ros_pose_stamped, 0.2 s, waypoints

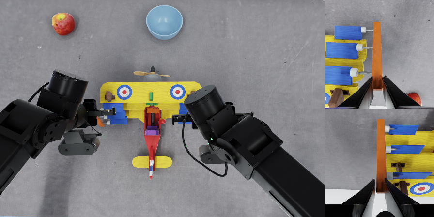R 353 -113 170, 56 0 -83, -3 100 -2, 12. L 350 179 152, 41 -5 -91, -2 100 -6, 13. Camera 145 -8 766, 32 0 -95, 1 -100 0
right_pose: {position: {x: 0.3529, y: -0.1127, z: 0.1695}, orientation: {x: -0.015, y: 0.955, z: -0.003, w: 0.295}}
right_gripper: {position: 0.0124}
left_pose: {position: {x: 0.3504, y: 0.1795, z: 0.1521}, orientation: {x: -0.016, y: 0.977, z: -0.029, w: 0.210}}
left_gripper: {position: 0.0126}

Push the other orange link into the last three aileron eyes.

right_pose: {position: {x: 0.3520, y: -0.1127, z: 0.1695}, orientation: {x: -0.015, y: 0.955, z: -0.003, w: 0.296}}
right_gripper: {position: 0.0001}
left_pose: {position: {x: 0.3505, y: 0.1755, z: 0.1521}, orientation: {x: -0.018, y: 0.977, z: -0.033, w: 0.209}}
left_gripper: {position: 0.0015}
